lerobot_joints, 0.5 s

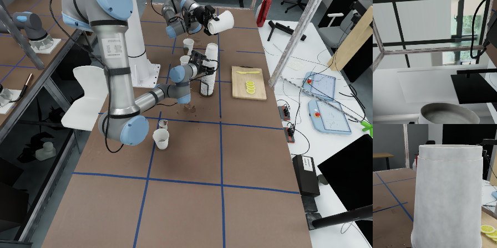R joints 33 -79 100 -7 88 23, 482 -158 258, 54 75 -38, 81 -58 0, 87. L joints -27 -142 -89 -169 -75 75, 501 -145 491, 56 -83 2, 6 1 -100, 70. Camera 409 -1123 1010, -3 57 -82, 100 7 2
{"right_j1.pos": 32.9, "right_j2.pos": -78.5, "right_j3.pos": 99.9, "right_j4.pos": -6.7, "right_j5.pos": 87.8, "right_j6.pos": 22.9, "right_grip.pos": 100, "left_j1.pos": -27.5, "left_j2.pos": -142.4, "left_j3.pos": -88.6, "left_j4.pos": -168.9, "left_j5.pos": -74.8, "left_j6.pos": 74.6, "left_grip.pos": 80}

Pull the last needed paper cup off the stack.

{"right_j1.pos": 32.8, "right_j2.pos": -79.1, "right_j3.pos": 100.3, "right_j4.pos": -6.4, "right_j5.pos": 87.8, "right_j6.pos": 22.8, "right_grip.pos": 100, "left_j1.pos": -27.8, "left_j2.pos": -142.3, "left_j3.pos": -88.7, "left_j4.pos": -168.8, "left_j5.pos": -75.4, "left_j6.pos": 135.5, "left_grip.pos": 79}
